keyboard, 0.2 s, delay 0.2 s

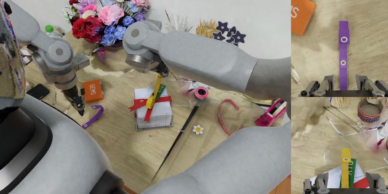R 35 605 547, 15 88 45, 95 0 -32, 61. L -255 731 466, 0 100 0, 68 0 -74, 35. Camera 848, 0 81 59, 100 0 0

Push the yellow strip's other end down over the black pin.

R> d1 r2 w5 i1 L> x1
